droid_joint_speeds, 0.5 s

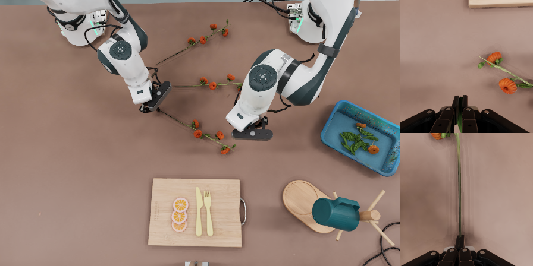R joints 32 23 9 -141 -7 175 -11, 379 -165 15, 11 16 -98, 84 -54 0, 1. L joints -25 24 -10 -112 8 135 -38, 508 182 121, 0 1 -100, -4 -100 -1, 9. Camera 862 41 1059, -34 -2 -94, 0 100 -2

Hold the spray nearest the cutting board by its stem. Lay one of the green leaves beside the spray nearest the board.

[0.00, 0.00, 0.00, 0.00, 0.00, 0.00, 0.00, 1.00, -0.03, 0.27, 0.02, 0.04, 0.08, 0.22, -0.08, 1.00]
